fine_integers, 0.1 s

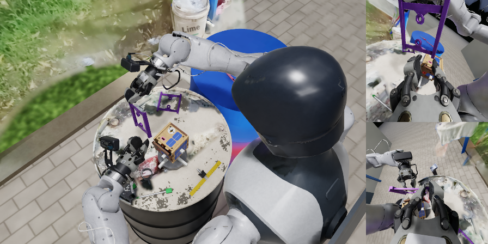R 550 79 308, -2 93 -37, 93 -12 -34, 8. L 434 133 229, 27 -96 -4, -85 -26 45, 23. Camera -13 398 1192, 36 -37 -86, -72 -70 0
55035,7854,30802,-16673,-11593,-7652,819,43352,13286,22901,15719,-6901,10434,2349

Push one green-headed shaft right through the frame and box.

50674,12098,27820,-16001,-14330,-8312,0,43267,16926,18139,17522,-7454,12568,2372
